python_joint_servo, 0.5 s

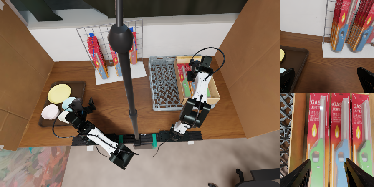R joints -25 87 80 -51 -8 -24, 357 -394 232, 54 -10 -83, -1 -99 12, 49. L joints 53 20 8 -1 50 2, 223 337 200, 99 6 -13, 7 -99 12, 91. Camera -186 -19 976, 49 -1 -87, -4 -100 -1
right.servo_j([-0.431, 1.513, 1.393, -0.888, -0.147, -0.425])
right.gripper.move(0.049)
left.servo_j([0.923, 0.341, 0.139, -0.021, 0.879, 0.032])
left.gripper.move(0.091)

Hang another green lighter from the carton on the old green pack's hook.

right.servo_j([-0.567, 1.828, 1.811, -1.217, -0.060, -0.580])
right.gripper.move(0.050)
